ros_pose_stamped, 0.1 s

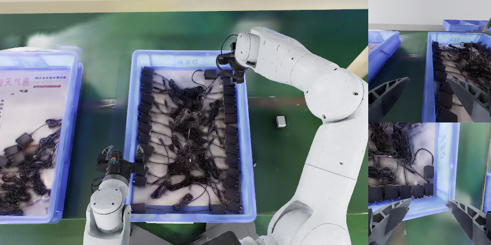R 561 -399 124, 35 -5 -93, 85 -40 34, 79. L 442 71 111, 75 -35 -56, -42 -91 0, 79. Camera 100 14 1036, 34 -16 -93, -42 -91 0
right_pose: {position: {x: 0.5611, y: -0.3985, z: 0.1239}, orientation: {x: 0.824, y: 0.536, z: 0.136, w: 0.120}}
right_gripper: {position: 0.0788}
left_pose: {position: {x: 0.4415, y: 0.0707, z: 0.1110}, orientation: {x: 0.863, y: -0.189, z: 0.458, w: 0.100}}
left_gripper: {position: 0.0788}

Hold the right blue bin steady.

right_pose: {position: {x: 0.5621, y: -0.3973, z: 0.1240}, orientation: {x: 0.823, y: 0.537, z: 0.138, w: 0.121}}
right_gripper: {position: 0.0753}
left_pose: {position: {x: 0.4415, y: 0.0710, z: 0.1108}, orientation: {x: 0.863, y: -0.188, z: 0.458, w: 0.101}}
left_gripper: {position: 0.0760}
